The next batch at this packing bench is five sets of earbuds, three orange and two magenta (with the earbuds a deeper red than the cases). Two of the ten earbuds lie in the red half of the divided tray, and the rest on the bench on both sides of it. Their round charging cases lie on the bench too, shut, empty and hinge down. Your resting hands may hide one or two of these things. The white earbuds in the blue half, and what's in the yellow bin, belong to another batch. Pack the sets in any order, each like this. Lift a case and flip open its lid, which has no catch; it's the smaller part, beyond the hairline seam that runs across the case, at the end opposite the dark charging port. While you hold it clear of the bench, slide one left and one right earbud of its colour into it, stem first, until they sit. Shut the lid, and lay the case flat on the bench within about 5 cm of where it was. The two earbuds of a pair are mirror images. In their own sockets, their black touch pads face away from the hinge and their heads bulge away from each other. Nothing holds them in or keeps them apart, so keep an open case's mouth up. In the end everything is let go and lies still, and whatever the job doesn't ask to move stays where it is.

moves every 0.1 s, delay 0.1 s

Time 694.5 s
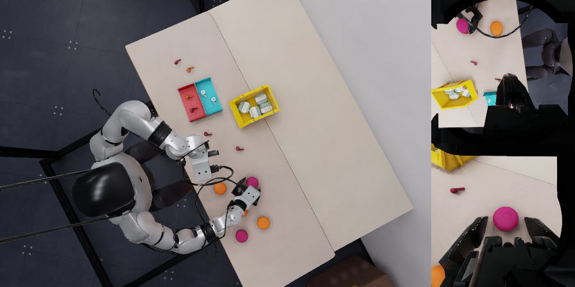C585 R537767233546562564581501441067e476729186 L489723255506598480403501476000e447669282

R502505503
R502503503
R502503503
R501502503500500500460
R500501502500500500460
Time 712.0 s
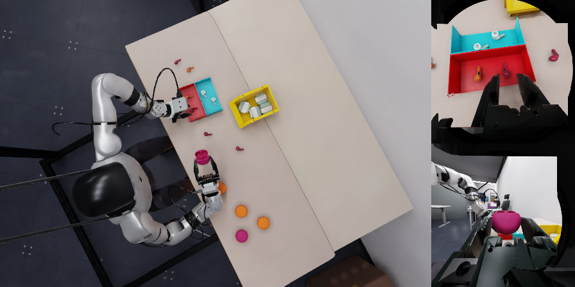C585 R488732258474474593597497526049e464741189 L475764307569571515521500402030e418697312

L502507500
L501507500
L501506500
L500504499
L500503499
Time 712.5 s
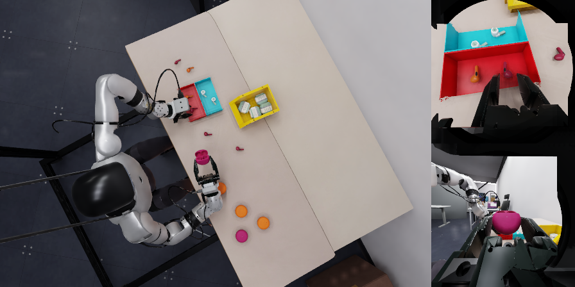C585 R488732258474474593597497526049e464741189 L476767308569571515521500402030e420699312

L500503499
L499504499e497505501
L499503499e496506501
L501501499
L502501499
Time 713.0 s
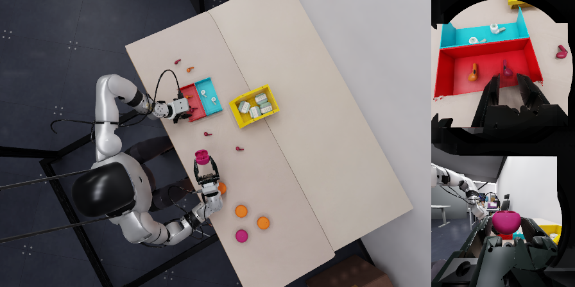C585 R488732258474474593597497526049e464741189 L476768307569571515521500402030e419700312

L501502499
L500500500
L500500500
hold
hold
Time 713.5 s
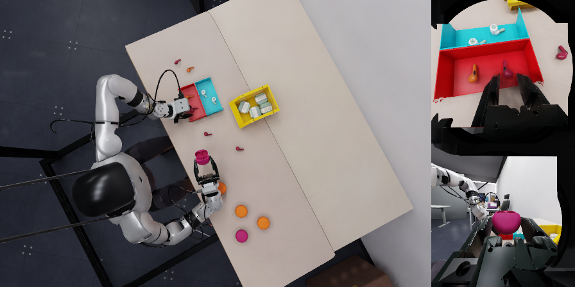C585 R488732258474474593597497526049e464741189 L476768308569571515521500402030e419701312

hold
L499500500500500500495
L500500500500500500495
L500500500500499500490
L499500500500499500490
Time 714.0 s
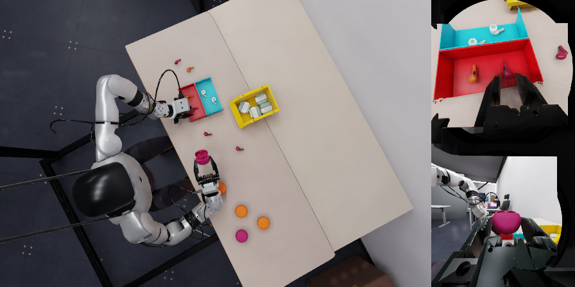C585 R488732258474474593597497526049e464741189 L476768307569571514521500402025e419701312

L500500500500500500490
L500500499500500500491
L500500500500500500492
L500500499500500500493
L500500500500500500495
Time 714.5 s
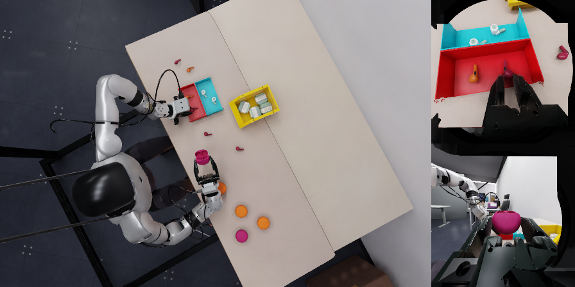C585 R488732258474474593597497526049e464741189 L476768308569571515521500402015e419700312

L500496500500500500505
L499492499
L497480498501505502500
L494472496503511504500
L492468491504517508500
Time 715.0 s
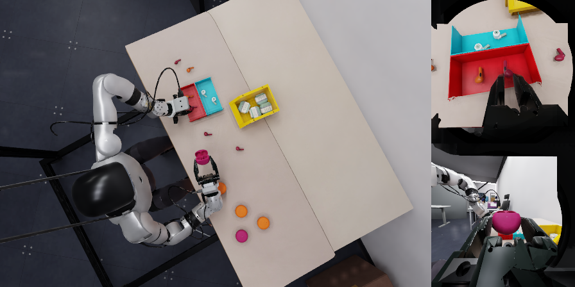C585 R488732258474474593597497526049e464741189 L476763309569571515519503402015e417697312

L491471484505521510500
L495473478506522511500
L499476474507521511500
L503476471507521511500
L504476470506520511500
